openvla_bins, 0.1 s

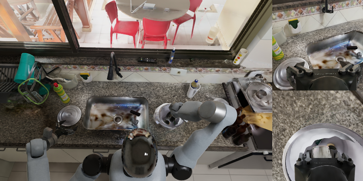R 302 223 1320, 10 35 93, -67 72 -20, 53. L -454 230 1169, 30 -30 91, 92 35 -18, 102. Camera 1479, 2 -56 -83

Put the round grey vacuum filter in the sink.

124 121 111 128 128 128 32 128 128 128 128 128 128 255
